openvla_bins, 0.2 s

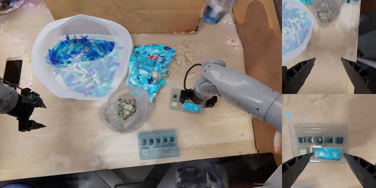R 225 46 876, 0 41 91, 98 18 -8, 82. L -348 81 715, 23 37 90, 19 89 -41, 70. Camera 848, 0 -41 -91

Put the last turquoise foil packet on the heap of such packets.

128 128 131 128 128 128 254 128 128 128 128 128 128 217
